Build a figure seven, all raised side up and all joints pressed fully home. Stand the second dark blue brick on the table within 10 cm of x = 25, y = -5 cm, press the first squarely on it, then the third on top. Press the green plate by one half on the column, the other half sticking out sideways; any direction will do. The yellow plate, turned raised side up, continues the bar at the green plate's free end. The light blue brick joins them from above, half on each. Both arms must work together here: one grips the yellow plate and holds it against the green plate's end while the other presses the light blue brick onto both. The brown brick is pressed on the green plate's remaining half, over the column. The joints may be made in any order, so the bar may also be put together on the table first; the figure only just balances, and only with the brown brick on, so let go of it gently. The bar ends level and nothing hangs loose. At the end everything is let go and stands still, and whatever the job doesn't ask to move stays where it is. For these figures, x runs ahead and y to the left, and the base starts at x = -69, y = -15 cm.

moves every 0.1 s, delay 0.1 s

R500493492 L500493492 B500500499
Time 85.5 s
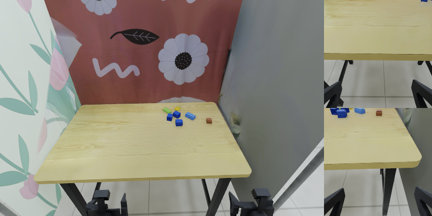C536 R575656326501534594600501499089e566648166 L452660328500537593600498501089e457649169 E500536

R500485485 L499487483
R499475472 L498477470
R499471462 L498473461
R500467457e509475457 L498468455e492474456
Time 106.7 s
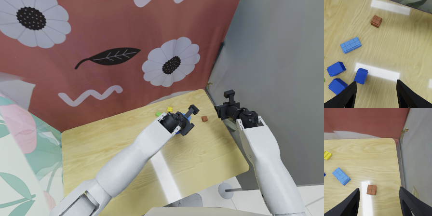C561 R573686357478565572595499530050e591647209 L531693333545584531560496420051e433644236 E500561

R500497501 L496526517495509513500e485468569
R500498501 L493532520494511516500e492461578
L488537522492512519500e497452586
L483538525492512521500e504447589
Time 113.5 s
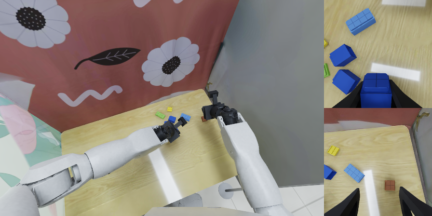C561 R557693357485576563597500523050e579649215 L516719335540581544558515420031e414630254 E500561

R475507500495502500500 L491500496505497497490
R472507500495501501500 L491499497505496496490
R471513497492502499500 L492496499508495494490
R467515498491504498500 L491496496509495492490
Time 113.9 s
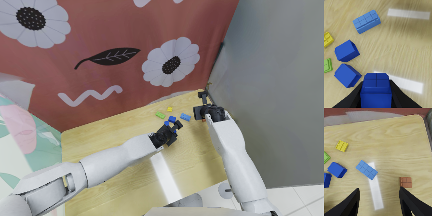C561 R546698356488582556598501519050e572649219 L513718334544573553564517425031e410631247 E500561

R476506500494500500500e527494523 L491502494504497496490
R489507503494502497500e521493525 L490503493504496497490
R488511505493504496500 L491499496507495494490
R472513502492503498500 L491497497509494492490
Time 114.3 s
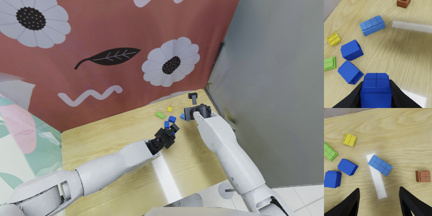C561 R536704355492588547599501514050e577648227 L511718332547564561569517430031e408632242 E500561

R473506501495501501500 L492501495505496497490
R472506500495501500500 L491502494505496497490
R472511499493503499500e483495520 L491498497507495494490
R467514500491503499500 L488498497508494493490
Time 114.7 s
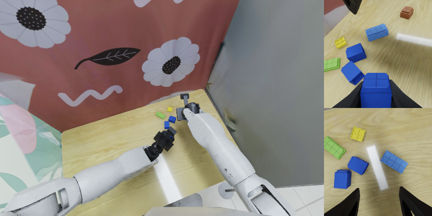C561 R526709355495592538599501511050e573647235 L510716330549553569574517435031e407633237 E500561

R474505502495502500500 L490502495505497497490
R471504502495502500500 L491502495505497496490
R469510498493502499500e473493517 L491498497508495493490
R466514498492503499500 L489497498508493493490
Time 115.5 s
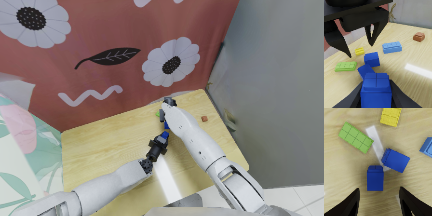C561 R504719353500598519600500504050e553642248 L501715327546523586586511451031e409637226 E500561

Re515497509 L478502484511492489490e513509476
R509499504 L473506478510492490490
R508498504 L480507481506495494490
R501498501 L480507483503496496490
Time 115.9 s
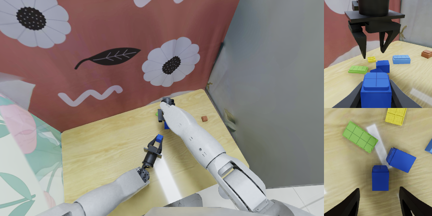C561 R504719354500598519600500503050e555641251 L492715321539502592592504461031e412640219 E500561

R497500498e510497506 L479503486503497496490
R497500498e513497508 L478502489504497497490e501500482
R503498502 L479504490503497499490e503501481
R508497506 L485506487
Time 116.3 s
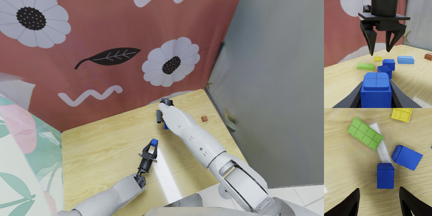C561 R502719352499598518600501504050e557641252 L484716318534494594594501466031e413640214 E500561

R503499501 L494505486500501499490
R497500497e512497507 L495501490
R497500497e513496508 L495500494501500499490e504501489
R502499501 L493501495e505501488
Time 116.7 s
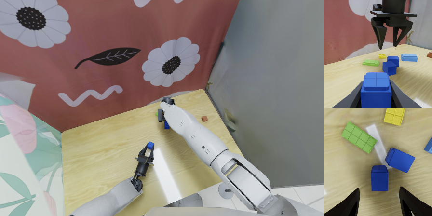C561 R503719353499598518600500503050e559640253 L481717314534493594594500466031e413640210 E500561

R505498503 L492503492500499499490
R500499500 L498504490
R497500497e510496508 L497502493501500499490
R497500498e510496507 L498500497e510503486
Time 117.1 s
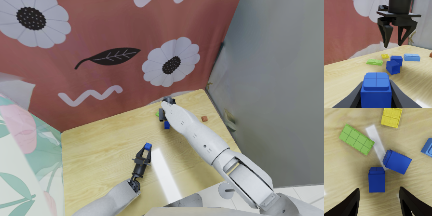C561 R504719354500598519600500503050e561640254 L478718313534492594594500466031e413641207 E500561

R503498502 L500502495
R503498502 L506502493
R499500498
R498500498
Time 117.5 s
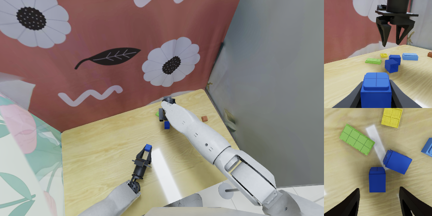C561 R505719354500598519600500503050e563639256 L478719311533492594594499467031e416641203 E500561

R498500499
hold
hold
hold
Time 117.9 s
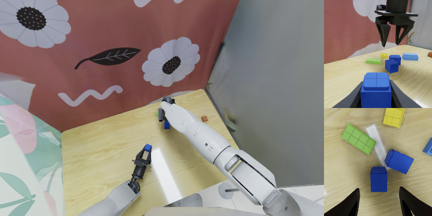C561 R504719354500598519600500503050e563639256 L478718311533492594594499467031e416641203 E500561

hold
R499507498500499500495
R499515497500499500495
R500522497
R500524497
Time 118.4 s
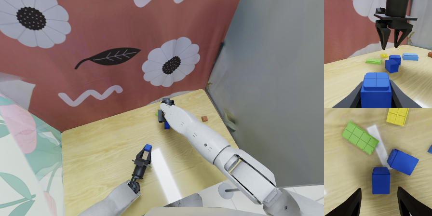C561 R504723353499598519600500504046e563639257 L478718311533492594594499467031e416641203 E500561

R499520498 Le506501492
R495510499e500495507 Le507501491
R496507501e501495509 L504501497
R499506504 L507501495
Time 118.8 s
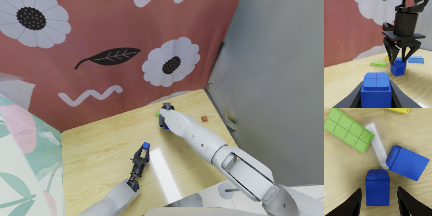C561 R504731351500598518600499504046e562638258 L475717313531490595595500469031e417642202 E500561

R501505506 L503499499
R501506503 L498498502
R499506501 L499498502e508501491
R496505501 L499498501e509502490
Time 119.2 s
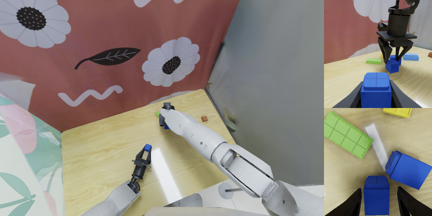C561 R505734353500598519600499503046e561637261 L477718311533491594594500467031e417642201 E500561

R495504501 L501500497
R496503502 L504501496
R497503501e501495507
R497501501e502496506 L498498502
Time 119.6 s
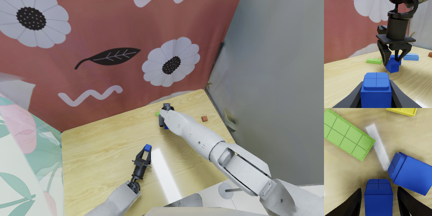C561 R504736353500598519600499504046e560636262 L477719311533492594594499467031e419643199 E500561

R499498503 L499498502e506500494
R501498503 L499498502e505500495
hold
L501500498
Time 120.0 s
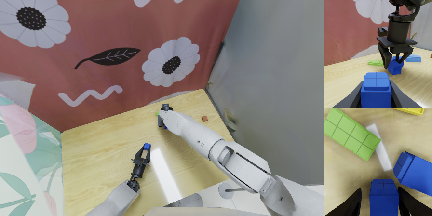C561 R503737353499598519600500504046e560635263 L477718312532491594595500468031e420643198 E500561

hold
L498498501
hold
hold
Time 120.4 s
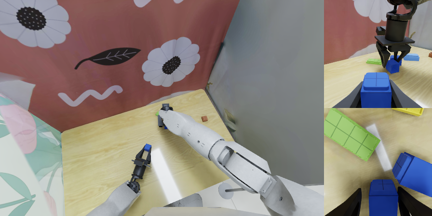C561 R503737353499598519600500504046e560635263 L477718311533491594594499467031e420643198 E500561

hold
hold
hold
hold
R500499500500500500476
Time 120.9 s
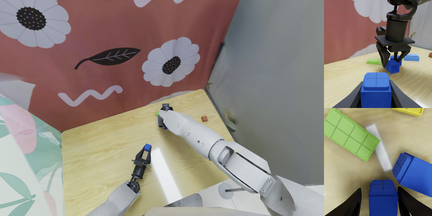C561 R503737353499598519600500504046e560635263 L477718311533491594594499467031e420643198 E500561

R500499500500500500476
R500491500500500500488
R500482500500500500491
R501471500501500501491 Le506500494
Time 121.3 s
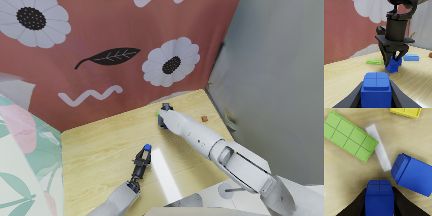C561 R503735354500598520600499504031e561636263 L477718311533491594594499467031e421643198 E500561

R499466497500499501491 Le508501492
R501473495
R496480492505495504490e529502494 L503500497
R492481489509491508490e540501491
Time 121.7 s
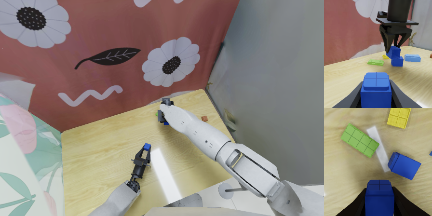C561 R502722354498598522600501505031e567637260 L477718312532491594595499468031e422643196 E500561

R497490488511488508490 L499498501
R501497490512489507490 Le508501493
R500501489512489507490 L499498501e509501492
R497502486511489508490
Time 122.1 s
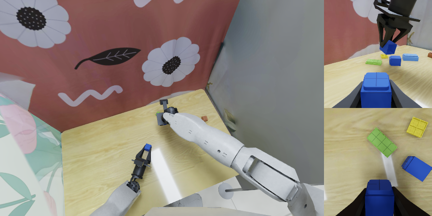C561 R498718351481591536597511522031e581638257 L477718312533491594594500467031e423643195 E500561

R495501487512489508490 L502499499
R495499489512489508490
R495499489512489508490
R496500489512489508490 Le509501493
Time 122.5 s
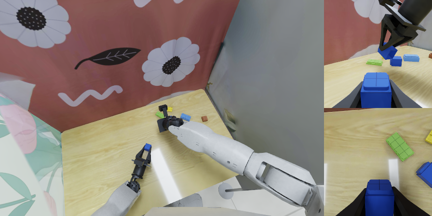C561 R494718346463580547590518541031e591637254 L477718311533491594594499467031e424644194 E500561

R495501488511489508490 Le510501492
R494501488511489508490
R494500488512489508490 L503499498
R494501488512489508490
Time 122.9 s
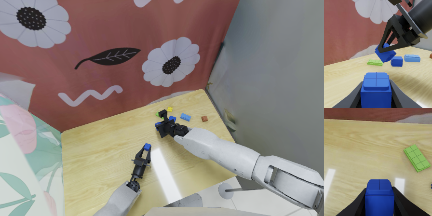C561 R490716342444565552578520559031e597636252 L477718312532491594595499468031e426644193 E500561

R495504488511489508490 L498498501
R496506488511489508490
R494506488512489508490 L499498501e509501493
R493507488512489508490 Le510501493
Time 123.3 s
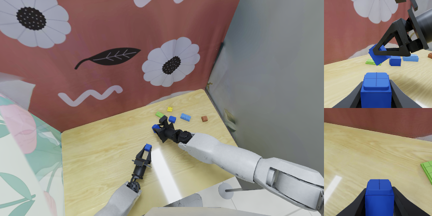C561 R486716338428547551564517575031e598636251 L477717311533491594594500467031e427644192 E500561

R491509488511489508490
R487508487511489509490 L503500497
R487508487511489509490e475508496
R487509487511489509490 L497498502
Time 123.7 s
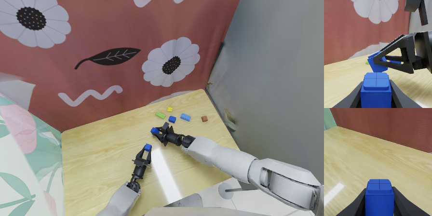C561 R484719334415528544549510587031e593638251 L478717311533491594594499467031e429644191 E500561

R488512486511490508490 Le509500495
R488510489511490507490 Le510500494
R490506493506494505490
R492506497502498502490 L504500497
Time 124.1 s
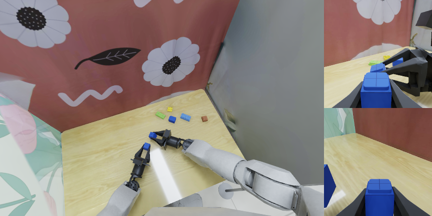C561 R481724328407512534535500594031e582640251 L476717312532491594595499468031e431645190 E500561

R496506499
R498508500 L499499501
R499507500
R497506500e483502495 L499499501e509500495
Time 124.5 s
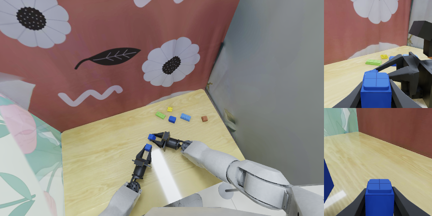C561 R480727327406511533533499594031e575641251 L478717311533491594594499467031e431645189 E500561

R497505499e482502495 L498499500e509500494
R496506498
R496506493 L502500498
R497503496
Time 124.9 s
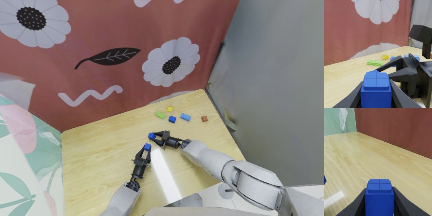C561 R480729329406511533533499594031e570642251 L477717311533491594595499467031e433645188 E500561

R498499498 L498498502
R499498499
hold
hold
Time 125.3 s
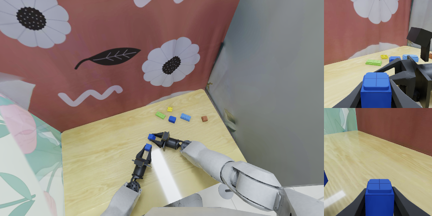C561 R479729328406511533533499594031e569642250 L478717311533491594594499467031e433645188 E500561

hold
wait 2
R500501500
R500502500
R499502500
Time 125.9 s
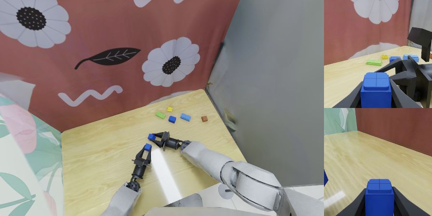C561 R480730328406511533534499594031e569642250 L477717311533491594594499467031e433645188 E500561

R498501500
R497501501
R498500501
R498501501
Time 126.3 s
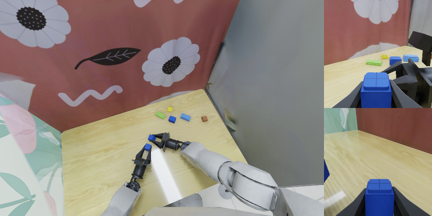C561 R479731328406510534534499594031e566642250 L477717311533491594594499467031e433645188 E500561

R499502501e485499500
R500504501e484499500
R499504500
R497505495
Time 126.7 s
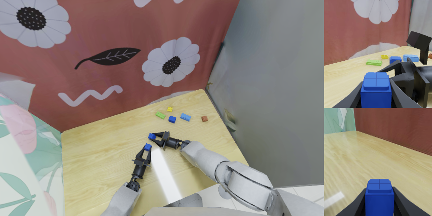C561 R480731330407509534534499594031e562642251 L477717311533491594594499467031e433645188 E500561

R498506496
R500500500500500500490
hold
R501501499
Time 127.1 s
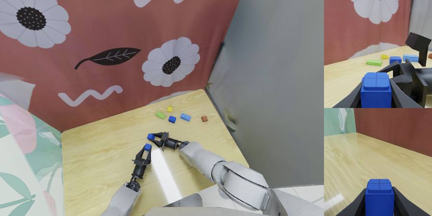C561 R478731329406508534534499594031e559641251 L477717311533491594594499467031e433645188 E500561

R503501500
hold
hold
R501500500500500500525
R501501499500500500525
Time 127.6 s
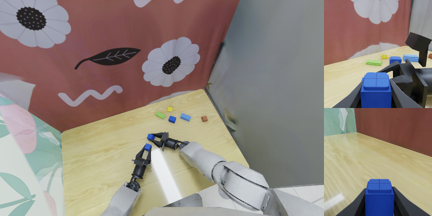C561 R478731329406508534534499594035e560642251 L477717311533491594594499467031e433645188 E500561

R501500500500500500517
R499498500
R498498499
hold
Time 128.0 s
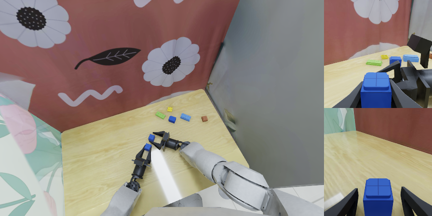C561 R479732329407509535535499594054e560642251 L477717311533491594594499467031e433645188 E500561

R499498500
R506498498500500499500
R514498496499500497500
R531499493498499494500 L501497506
R545503491498499492500 L502495512
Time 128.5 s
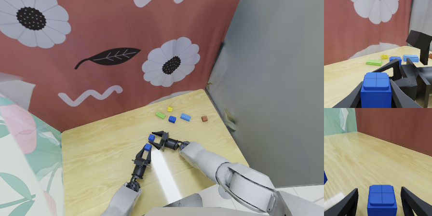C561 R479730328406510533533499594054e566642249 L477717311533491594594499467031e434645188 E500561

R537504494499500494500 L502495510
R529503495499500495500e530499488 L504490521501501500490e509502508
R518500495498500496500 L505489528e510503512
R507495494 L504490523
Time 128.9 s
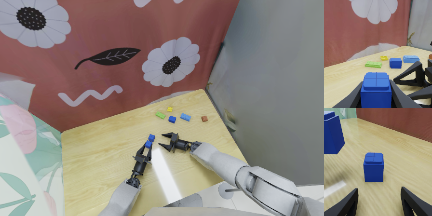C561 R493733326408520532533498594054e582643245 L478716317534492594594500466031e435646190 E500561

R504498497 L504490521
R503500501 L503493518
L502495513499501500490
L503496512
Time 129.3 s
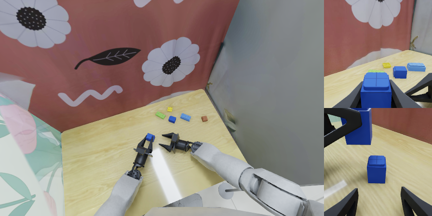C561 R494731325407520532532499595054e585643244 L480712325534491594594500466031e437647195 E500561

L502499512e511502507
L502499509e512502505
L503502506
L505505503
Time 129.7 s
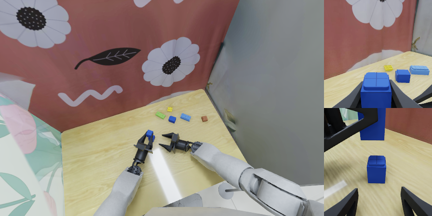C561 R494731325407520532532499595054e585643244 L480712329534491594594500466031e439648197 E500561

L503506502
L503504502
Re498501495 L504503501
Re498501494 L504504501
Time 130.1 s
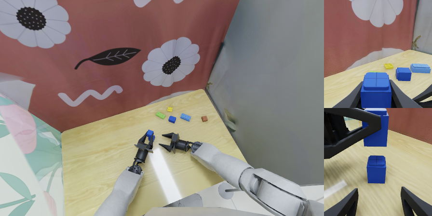C561 R494731325407520532533499595054e585643244 L480714330534492594594500466031e441648199 E500561

R499500497 L503503501e511501503
R498499496 L503502500e511501501
L502501500
L501501499
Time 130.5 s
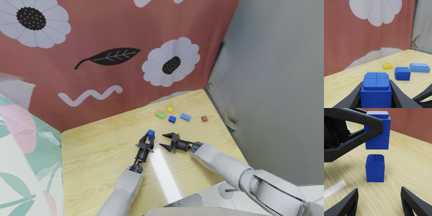C561 R494732325408520533533499594054e585643243 L481715331535492593594500465031e444649200 E500561

hold
hold
hold
hold
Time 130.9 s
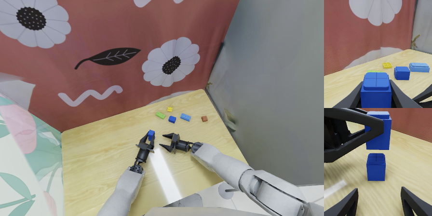C561 R495732324408520533533499594054e585643242 L482715330534492594594500465031e444649200 E500561

hold
L498501499
L496503497
L497506497
L498507499
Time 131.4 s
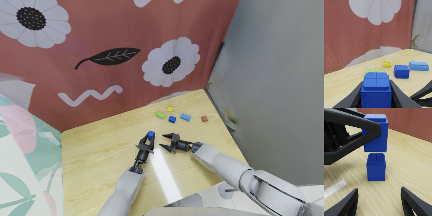C561 R494732324408520533533499594054e585643242 L481717329535492593594500465031e444649200 E500561

L498505500
L500502502
L502503502e511501504
L502502503e512501504
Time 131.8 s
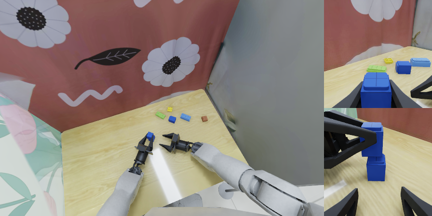C561 R494732324408520533533499594054e585643242 L480719329535492593594500465031e445649201 E500561

L503502502
L503501501
hold
hold
